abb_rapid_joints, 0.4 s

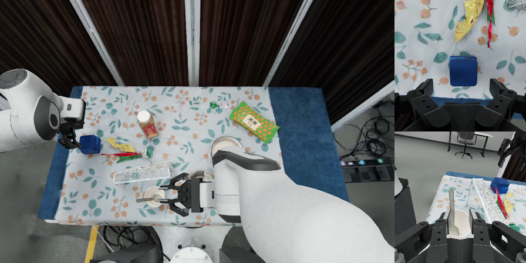R joints 21 2 3 -163 109 119 141, 278 62 136, 3 92 -40, 99 4 16, 28. L joints 16 10 0 -136 0 144 55, 484 390 125, -2 -1 -100, -99 -11 2, 85. Camera 186 -40 880, 39 0 -92, 2 -100 1
T_ROB_R: MoveAbsJ [21.2,2.0,3.4,-162.8,109.3,119.4,140.7], vmax, fine, tool0;
T_ROB_R: g_MoveTo 27.8;
T_ROB_L: MoveAbsJ [16.1,9.5,0.0,-135.7,-0.2,144.3,54.9], vmax, fine, tool0;
T_ROB_L: g_MoveTo 84.9;

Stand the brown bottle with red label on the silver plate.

T_ROB_R: MoveAbsJ [4.6,-7.0,-12.5,-166.9,73.4,112.0,151.7], vmax, fine, tool0;
T_ROB_R: g_MoveTo 31.7;
T_ROB_L: MoveAbsJ [8.4,1.8,-5.3,-132.3,0.1,134.1,39.1], vmax, fine, tool0;
T_ROB_L: g_MoveTo 85.0;
